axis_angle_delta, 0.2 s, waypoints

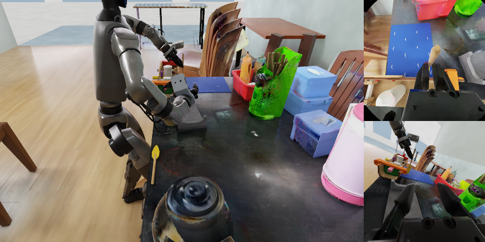R 224 -142 151, 54 84 2, 77 -50 40, 46. L 317 150 138, 62 -31 -72, -43 -90 2, 7. Camera -124 -886 519, 33 78 -54, 92 -39 0

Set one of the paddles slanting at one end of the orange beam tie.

right position: 0.0 0.0 0.0; rotation: -0.23 0.37 0.90 0.1; gripper: 4.6
left position: -0.2 -0.7 0.2; rotation: 0.35 -0.53 0.77 0.4; gripper: 0.0
